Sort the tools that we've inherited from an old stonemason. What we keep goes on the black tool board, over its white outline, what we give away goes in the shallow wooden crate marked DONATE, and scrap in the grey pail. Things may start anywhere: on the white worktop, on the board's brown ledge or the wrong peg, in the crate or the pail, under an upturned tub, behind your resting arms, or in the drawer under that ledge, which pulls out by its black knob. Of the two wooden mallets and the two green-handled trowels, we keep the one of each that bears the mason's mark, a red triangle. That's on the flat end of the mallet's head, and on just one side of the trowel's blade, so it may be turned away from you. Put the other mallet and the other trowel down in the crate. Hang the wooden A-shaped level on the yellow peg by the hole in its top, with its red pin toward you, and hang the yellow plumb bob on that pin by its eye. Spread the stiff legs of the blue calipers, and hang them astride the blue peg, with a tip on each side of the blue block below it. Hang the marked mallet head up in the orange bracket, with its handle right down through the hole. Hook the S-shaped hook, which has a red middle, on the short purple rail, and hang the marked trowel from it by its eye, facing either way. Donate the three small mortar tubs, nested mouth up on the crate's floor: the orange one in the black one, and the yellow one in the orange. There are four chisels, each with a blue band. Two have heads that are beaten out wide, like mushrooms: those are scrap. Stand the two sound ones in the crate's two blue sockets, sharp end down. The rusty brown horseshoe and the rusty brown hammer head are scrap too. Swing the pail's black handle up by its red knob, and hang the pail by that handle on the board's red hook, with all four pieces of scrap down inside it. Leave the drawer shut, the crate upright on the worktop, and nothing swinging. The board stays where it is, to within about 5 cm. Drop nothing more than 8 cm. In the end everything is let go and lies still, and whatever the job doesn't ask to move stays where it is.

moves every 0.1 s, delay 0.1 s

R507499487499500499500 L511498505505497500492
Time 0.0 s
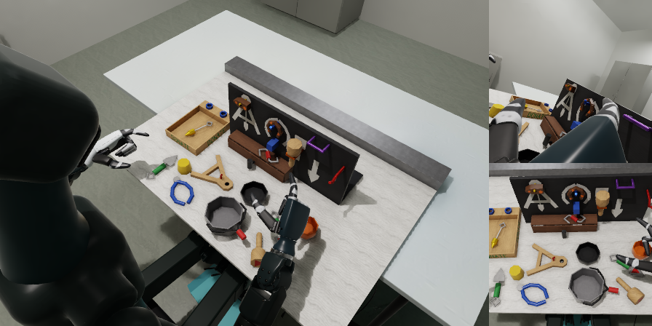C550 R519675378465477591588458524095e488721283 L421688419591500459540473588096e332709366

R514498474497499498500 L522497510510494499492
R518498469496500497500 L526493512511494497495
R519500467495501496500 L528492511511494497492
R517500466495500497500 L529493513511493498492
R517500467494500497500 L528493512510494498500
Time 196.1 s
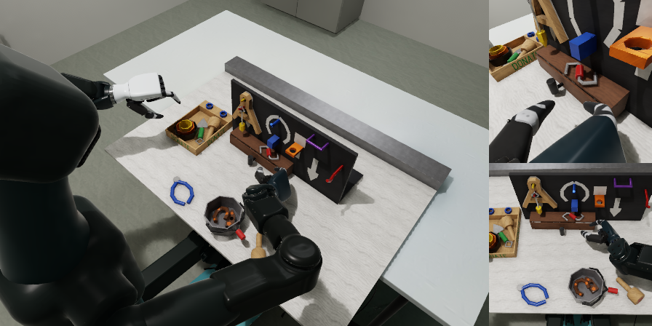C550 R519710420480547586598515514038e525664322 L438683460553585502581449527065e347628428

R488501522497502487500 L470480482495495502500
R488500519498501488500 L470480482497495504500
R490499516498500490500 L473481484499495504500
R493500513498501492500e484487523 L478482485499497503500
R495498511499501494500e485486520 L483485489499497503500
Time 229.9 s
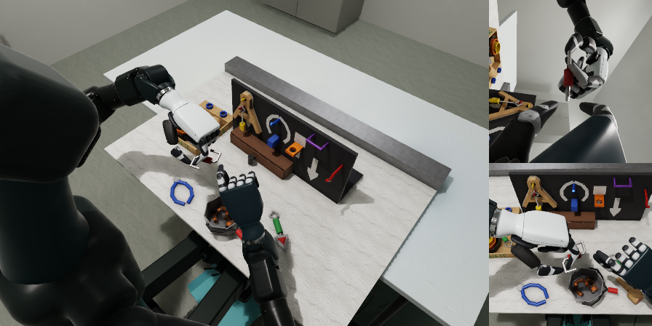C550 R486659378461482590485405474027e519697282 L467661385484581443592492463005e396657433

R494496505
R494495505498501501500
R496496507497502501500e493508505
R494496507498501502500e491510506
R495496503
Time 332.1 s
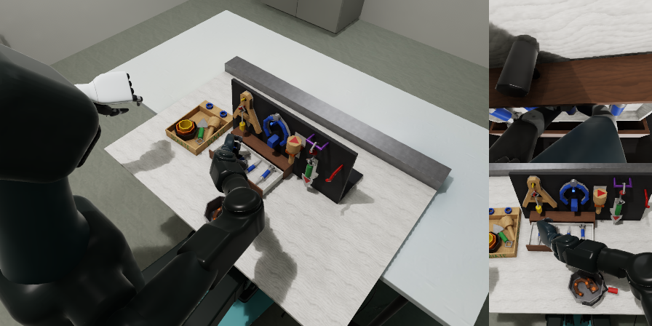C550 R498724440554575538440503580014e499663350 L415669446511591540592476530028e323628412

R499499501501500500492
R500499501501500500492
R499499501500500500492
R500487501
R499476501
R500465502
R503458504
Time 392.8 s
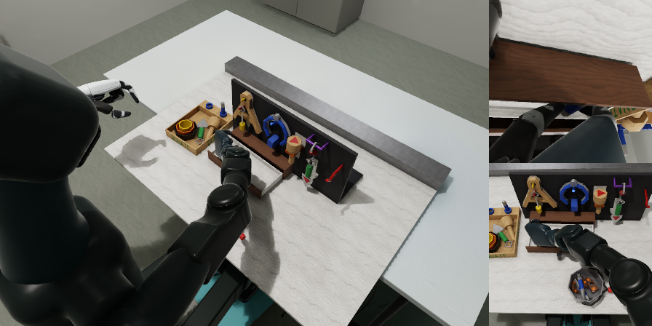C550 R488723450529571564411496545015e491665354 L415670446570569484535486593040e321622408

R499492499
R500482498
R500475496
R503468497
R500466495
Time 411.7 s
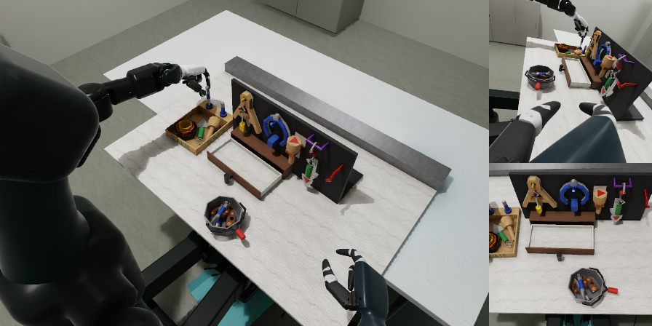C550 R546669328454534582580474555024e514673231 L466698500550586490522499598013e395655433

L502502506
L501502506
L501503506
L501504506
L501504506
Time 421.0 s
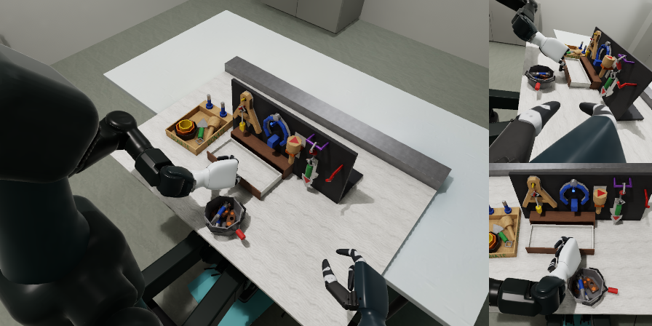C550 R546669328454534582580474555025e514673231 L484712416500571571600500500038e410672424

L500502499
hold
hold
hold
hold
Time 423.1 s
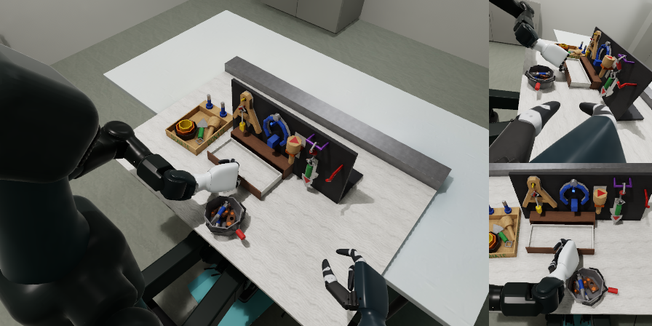C550 R546669328454534582580474555025e514673231 L485719419500570571600500501018e407679422

L499501500500500501485
L499501499500500500485
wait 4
L509501509
L518500519
L524500525
L525500525
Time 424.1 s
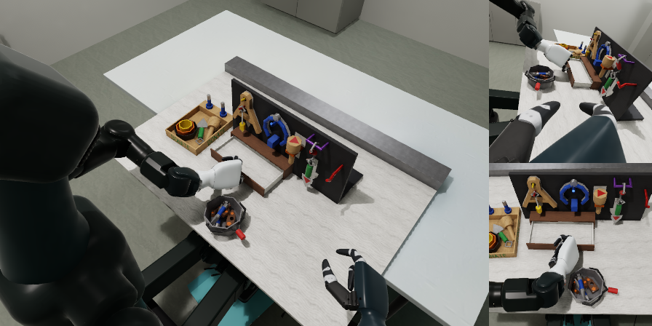C550 R546669328454534582580474555025e514673231 L489719423500570571600499501018e408678422

L525500525
L523500524
L515499516
L513499513
L513499513
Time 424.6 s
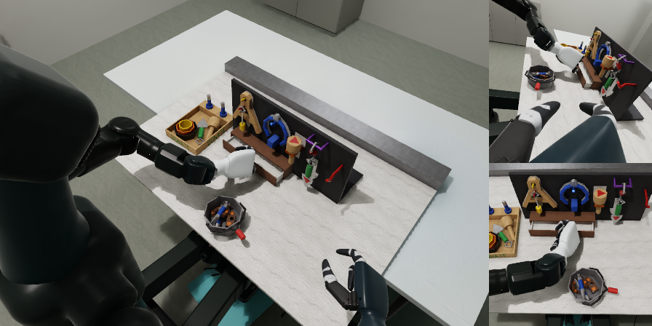C550 R546669328454534582580474555025e514673231 L498719432500570571600499501018e413675421

L513499513
L511500510
L507499506
L505499505
L506499505
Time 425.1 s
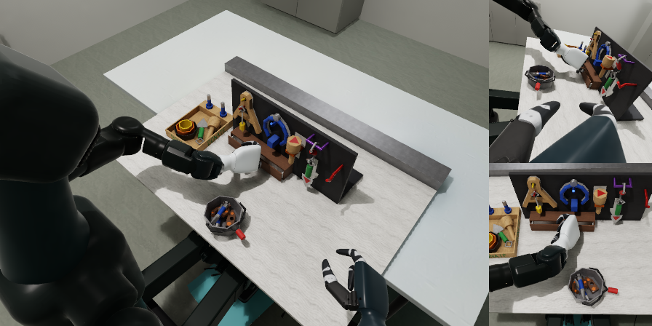C550 R546669328454534582580474555025e514673231 L502719437500570571600499501018e416674420

L507499506
L507499507
L505499504
L504499503
L506499505
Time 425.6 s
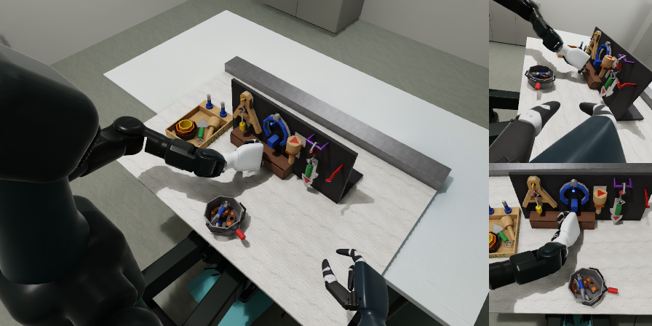C550 R546669328454534582580474555025e514673231 L504719438500570571600499501018e417673420

L505500505500500500518
L505500505500500500518
L505500505500500500514
L503498502500500500505
L503497500
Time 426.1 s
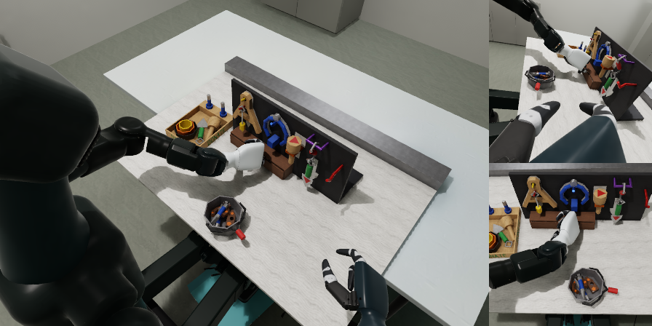C550 R546669328454534582580474555025e514673231 L505720440499570571600500502026e418673419

L503497500
L502497500
L502497500
L502497501
L502497501
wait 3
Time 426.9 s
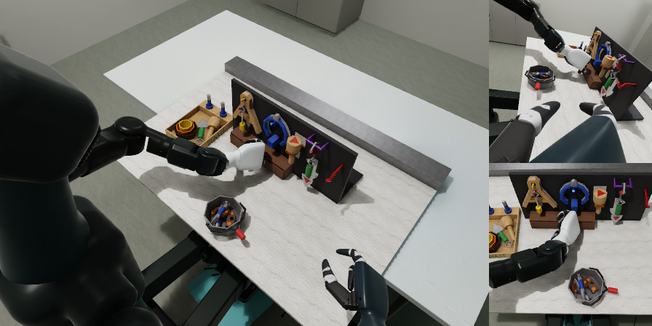C550 R546669328454534582580474555025e514673231 L505720440499571571600500501026e418673419

hold
L499490495
L499480490
L501472487
L500470489
L498474481498500495505
L498478472495500491505
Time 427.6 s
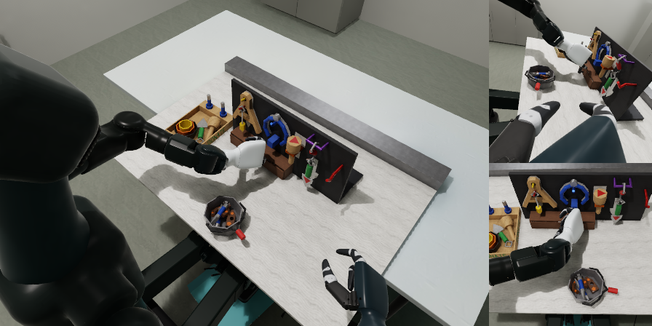C550 R546669328454534582580474555025e514673231 L505711434499571570600500501026e418669421

L496487464492500490506
L494494462490500490505
L494498464490500491500
L494500464489500492505
L494500462488500492505
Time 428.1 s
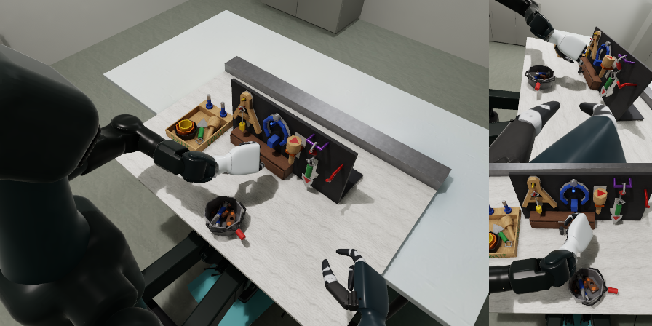C550 R546669328454534582580474555025e514673231 L503705418511579560599485502029e416673420

L494500465489500493505
L494501465488499493505e495532484
L493501463486499493505e494538479
L494504467487499494500
L493504467487499494505
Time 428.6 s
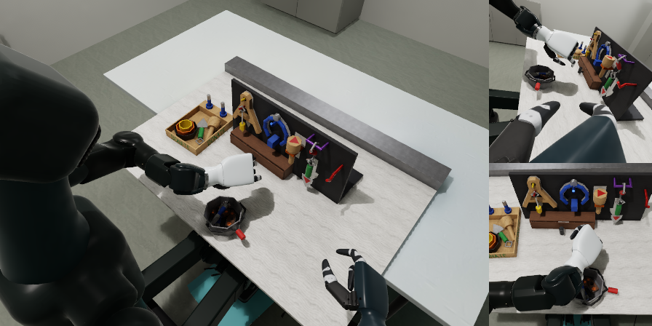C550 R546669328454534582580474555025e514673231 L501703402521587545596473507031e415684414

L493501465485498494505
L494501471488499495500e496532474
L495501471487499495500e496537468
L492504466482497496500
L494504474487498497500
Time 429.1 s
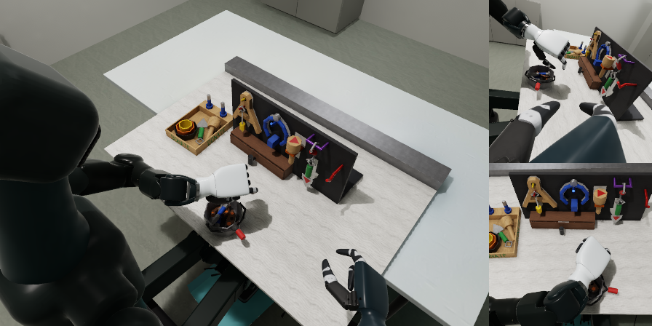C550 R546669328454534582580474555025e514673231 L499703388528592526593467514033e414697404

L495502474487498497500e497527467
L494502471484497496500e497531458
L493505464479496497500
L493507467480496498500
L495504480487496499500e497519463
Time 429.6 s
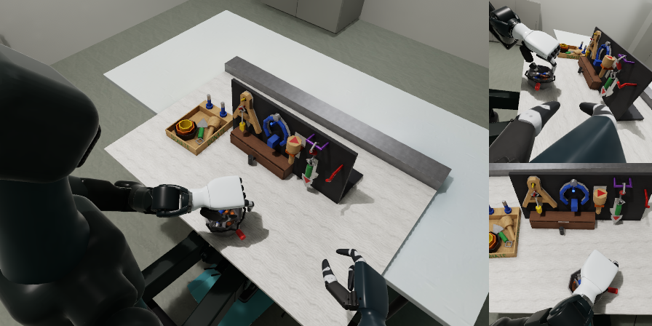C550 R546669328454534582580474555025e514673231 L497704374533594504591467526033e414708389

L496506485489496500500e497518462
L496508485487495501500
L496508487489496501500
L498508493494497501500
L499509497497498500500e495507483
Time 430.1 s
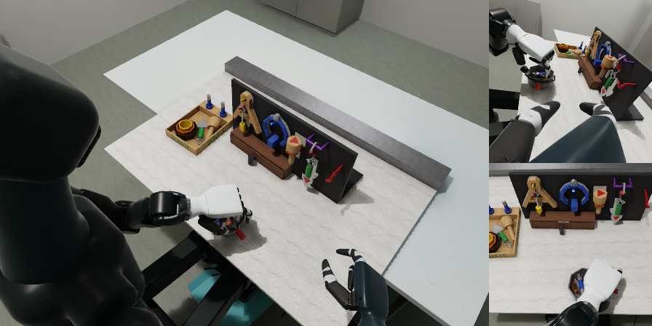C550 R546669328454534582580474555025e514673231 L496706367533594489589472535033e413714376

L499510499e494507484
L499511499498498501500
L499511500
L500509500
L500507500
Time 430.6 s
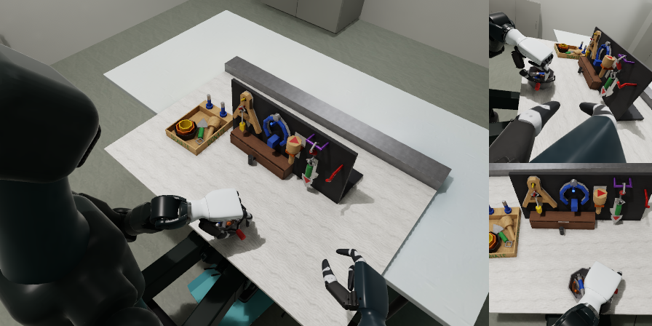C550 R546669328454534582580474555025e514673231 L496710366534593487589473538033e411716371

L499505501
L499503501
L499502501
L499502501
L499502501
hold
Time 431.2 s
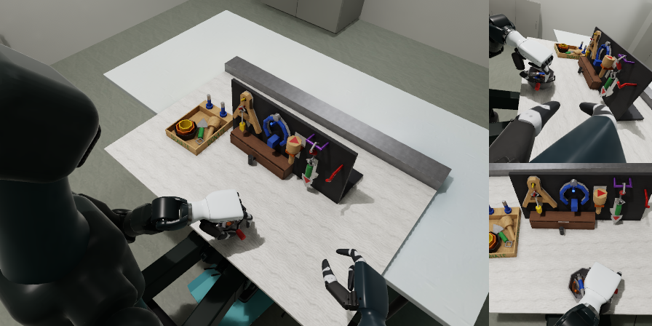C550 R546669328454534582580474555025e514673231 L496711366533593487589473538033e411717371

hold
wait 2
L500505500
L501510499
L501513499
L500509500
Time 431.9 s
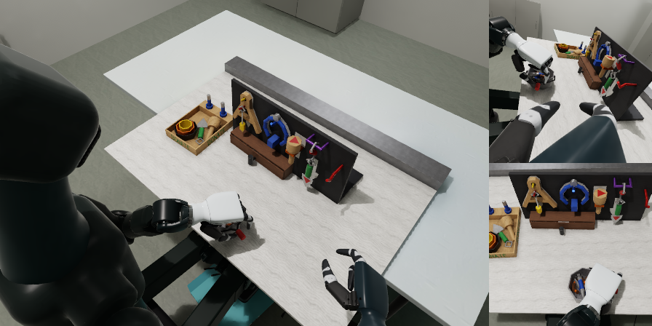C550 R546669328454534582580474555025e514673231 L497713365534593487588473538033e410717370

L499507501
L500507501
L500509501e495503493
L500508501e497503493
L500507500
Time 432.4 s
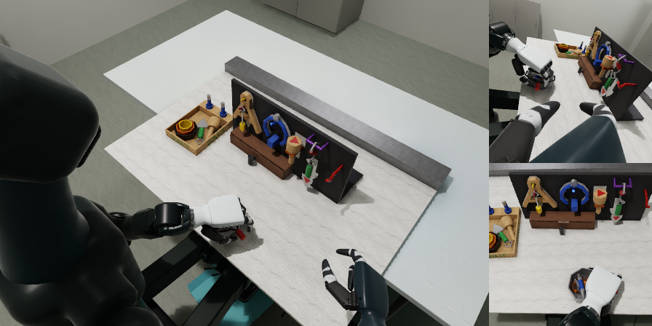C550 R546669328454534582580474555025e514673231 L497717365534593488588473538033e408718369

L501505499
L501503500
hold
L500499500499500500464
L500499499499500500464
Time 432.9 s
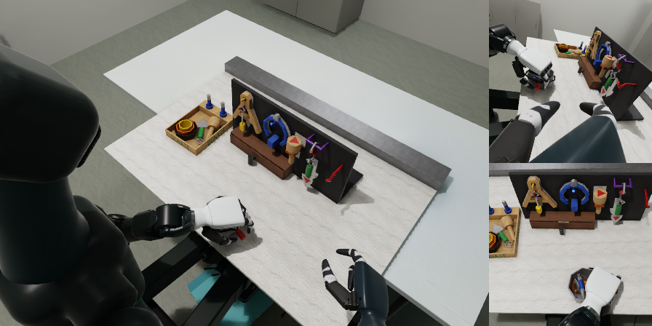C550 R546669328454534582580474555025e514673231 L497719366533593488588474539024e407719368

L500499499499500500488
L500500499499500500490
L500500499499500500490
L500500500500500500490
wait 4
L500496499497500498490
L500492499493500495490
L499491500491500494490
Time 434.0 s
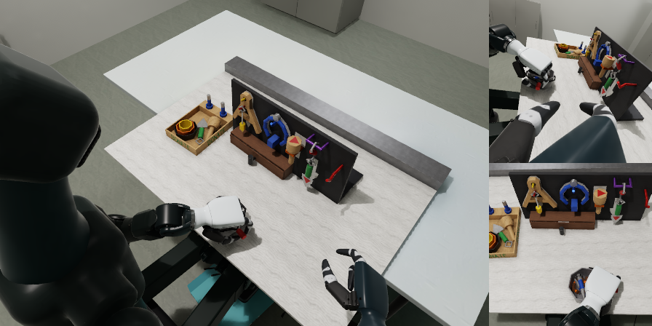C550 R546669328454534582580474555026e514673231 L497718365534593485588474539014e406719368

L498492503492500493490
L498492506492499493490
L498493507492499494490
L498493507492498494490
L497493507492498494490
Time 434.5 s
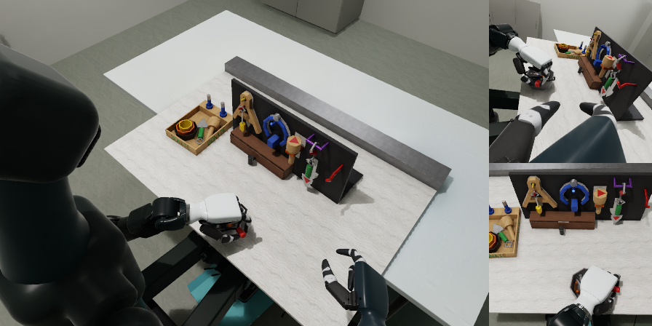C550 R546669328454534582580474555026e514673231 L497714364544585470586471542014e403720367

L497492506492498494490
L497492507492499494490
L497493507492499494490
L496493507493498494490e491503495
L496493507493498494490e491503494
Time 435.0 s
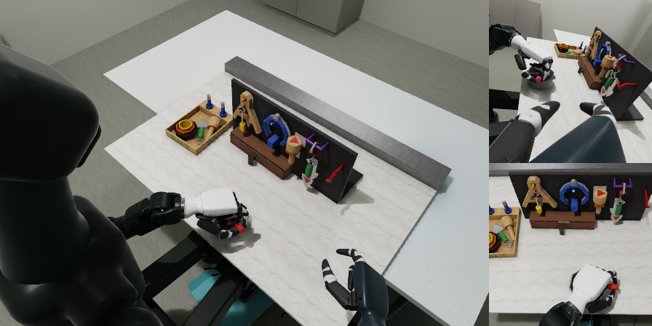C550 R546669328454534582580474555026e514673231 L496710366552575459583468547014e399721367

L496493506492499494490
L497494506492499494490
L497495507492499493490
L496495507492499494490
L496495507493499494490
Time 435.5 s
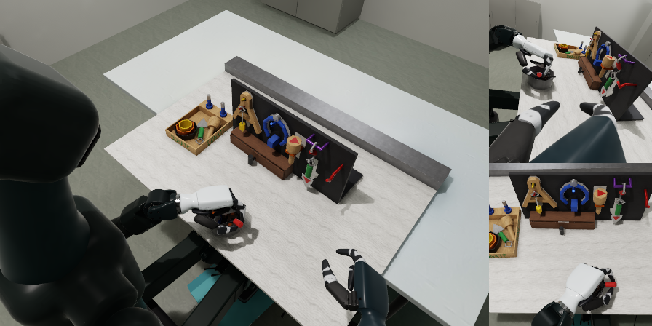C550 R546669328454534582580474555026e514673231 L495707367560562449579467552014e396723364

L496495508493499494490
L496495508492499494490
L496496508492499495490
L496496508493499495490
L495496508493499494490e490501505
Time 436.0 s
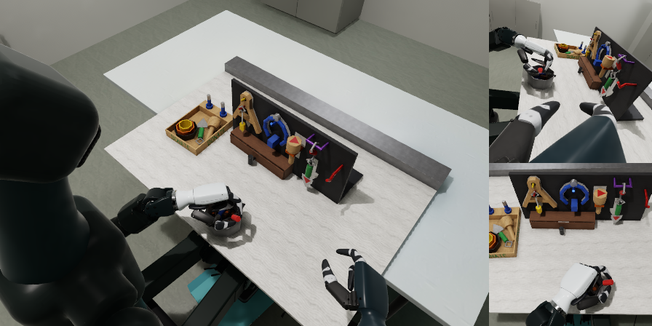C550 R546669328454534582580474555026e514673231 L494703369565547441575467557013e392724363

L495496509492499494490e489501506
L495497509493499495490
L495497508493499495490
L495496508493499494490
L495497509492499494490
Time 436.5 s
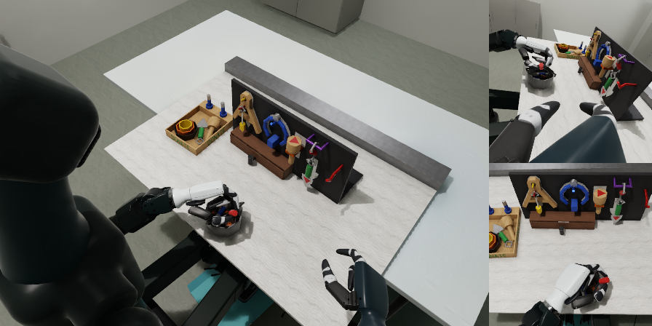C550 R546669328454534582580474555026e514673231 L492701372569532435572468562013e389724364

L495497509492499494490
L495497509492499494490
L495498509492499494490e492500503
L495498508493499495490e491500504
L495499507493499495490
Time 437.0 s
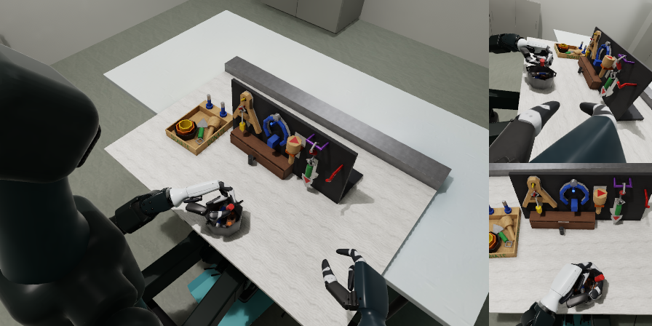C550 R546669328454534582580474555026e514673231 L490699375572514432568470567013e386724362

L495499507493500494490
L495499507492500494490
L495499508492499495490
L494499509492499495490e492500506
L494499509492499494490e491499509
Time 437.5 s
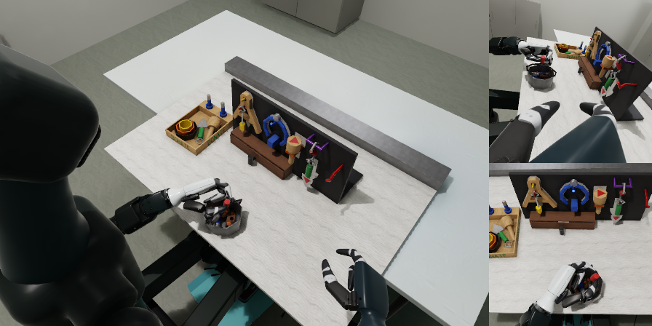C550 R546669328454534582580474555026e514673231 L488697377573497432565473571013e384725362

L494501508494500494490
L495500507493500494490
L497501505496500497490
L497501505496499497490e495499507
L496500506494499496490e494499509
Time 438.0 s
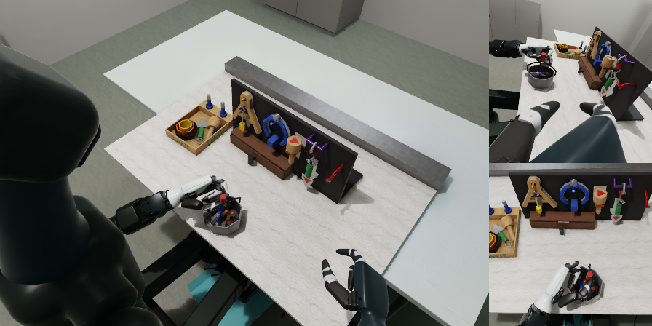C550 R546669328454534582580474555026e514673231 L486696380572482433563475574013e382725363

L497500504496500497490
L497500504496501497490
L497500505494500496490
L498500505496500497490
L499500503499500498530e497499508
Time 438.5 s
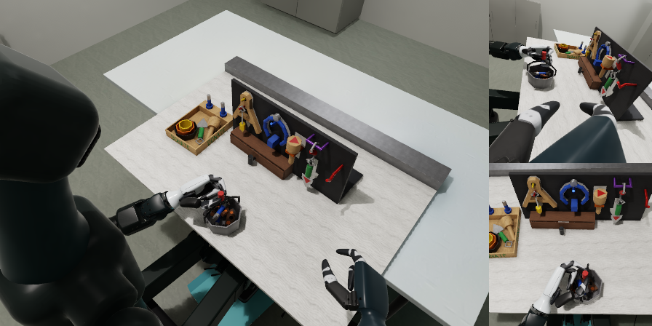C550 R546669328454534582580474555026e514673231 L484696382570471435561478576013e380724365

L500500501500500499530e497499509
L500501501501500500521
L500500500501500500506
hold
hold
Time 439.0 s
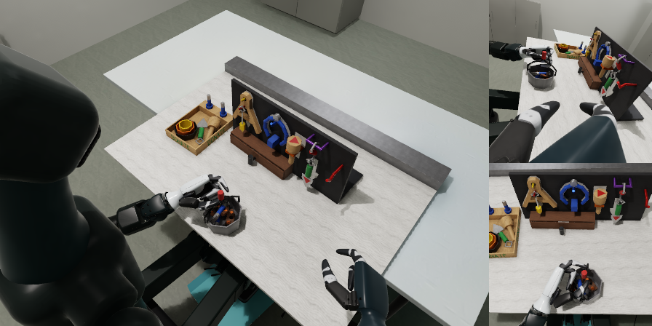C550 R546669328454534582580474555026e514674232 L484696383570469436560479577033e379724366

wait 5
R489503511503494504500 L498491502
R479507521506490507500 L496481504
R481506520506491506500 L496481504
R481503522506490506506 L496480503
R478504525506488507506 L496480504e496497514
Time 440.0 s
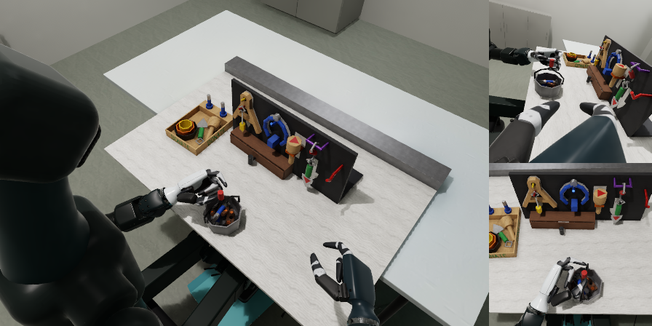C550 R540672333444527578575477562026e515679237 L483691384570469436560478577033e379724368

R480503523506490506500 L495481504e496497514
R480502524506490506505 L489483509501501499500
R477504526505488506505e503526534 L484483514502502498500
R478504525505489506505e502525534 L484486516503502498500
R479503526505490506506 L480489520503501499500
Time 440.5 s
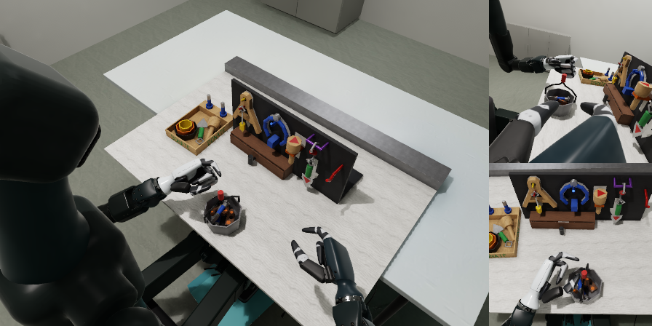C550 R530675344429515568565479573028e517687248 L478683388569469435561477576033e375722375

R478505526503489506505 L476491523503501500500
R476505527503488506500 L472491526504500500500
R475504528503488505506 L471493527505499501500
R474504529502487506506 L471494527505499502500
R473504529502487506505e498516542 L471495527504499503500
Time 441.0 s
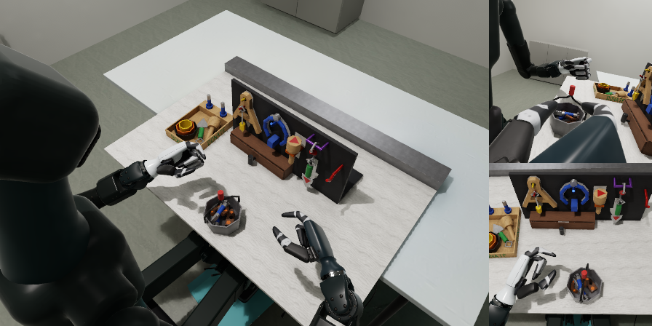C550 R520679355417507555553483583031e518695262 L467678399568472433562472574033e366718385

R473503530502487505505e497514543 L470496527504499503500
R472504531501488505505 L470497526504498504500
R472506531500488504505 L470498527503497504500
R472507529498488503500 L470499527503497505500
R472507529498488503500 L470499527503498505500
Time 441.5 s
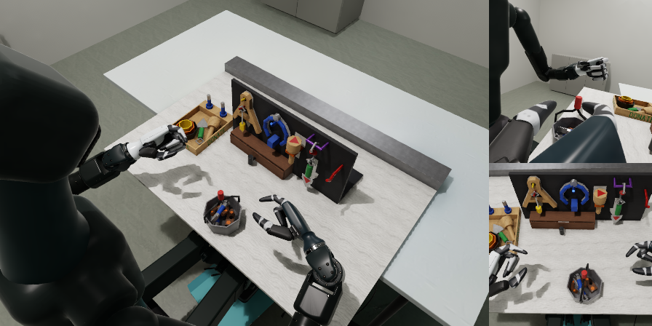C550 R507682368407499537537487592034e517700280 L453675412571479433561470573033e353711392

R472506529498488502500 L470499527503497505500
R473507526497489502500 L470499527502497506500e478487503
R473507523496489501500 L470498527502497507500e480488500
R475508521496490500500 L470497528501496506500
R479510515497493500500e500496518 L470498529500495506500
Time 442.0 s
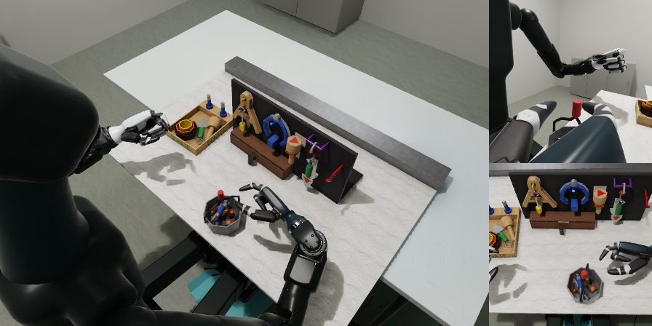C550 R495687379402498520520495598034e516700294 L440673424574487434561471574033e342703396

R481510510499496500500e499499508 L470499527500495507500
R485512506 L470499527500496507500e483488500
R492507503 L470498525500496507500e487491498
R496504501 L473497525499495506500
L477498520499496505500
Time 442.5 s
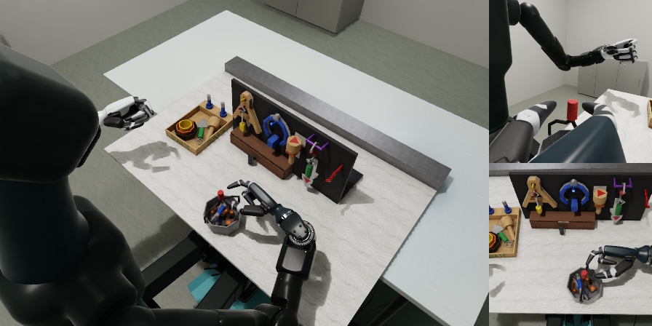C550 R488691383401498514514496599034e515700299 L427671436579495439558476578034e335697397

L481499516499497505500
L487501510499498503500e501504497
L489501508498498503500e505508495
L491500508498498501500
Re504496498 L492500507
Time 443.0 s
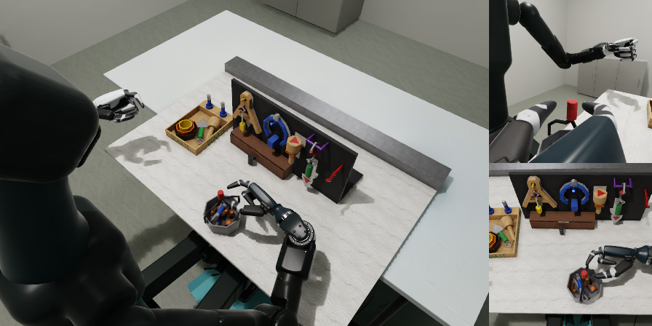C550 R488691383401498514515496599034e515700299 L420670442582500442557481580034e332694397

Re504496498 L492499506499499501500
L493499505498499501500
R503498500 L493499505499499502500e505506498
L493501505e506508498
L494499505
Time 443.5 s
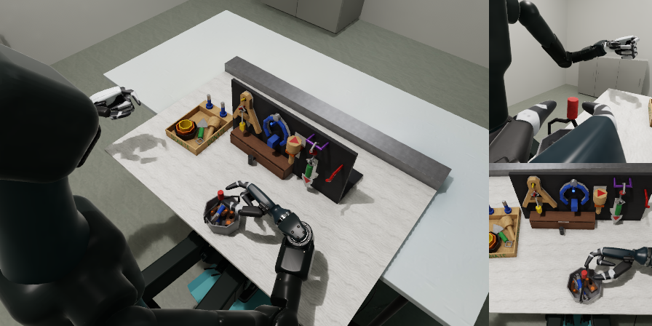C550 R487692383401499514514496599034e515700299 L416670445582502443556483581034e332694398

L497499503
hold
hold
hold
hold
R496503500
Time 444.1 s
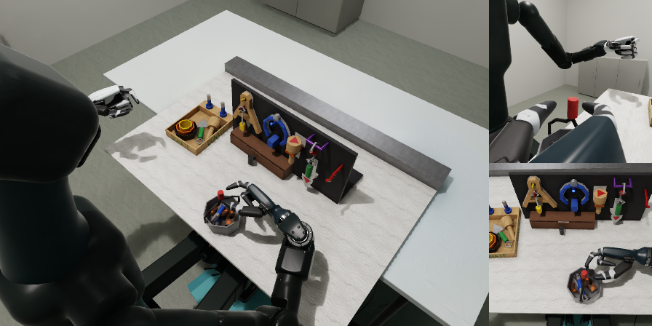C550 R487692383401498515515496599034e515700299 L415670446583502444555483582034e333695397

R493506501
R491508501
R492507501
R491507500
R492507500
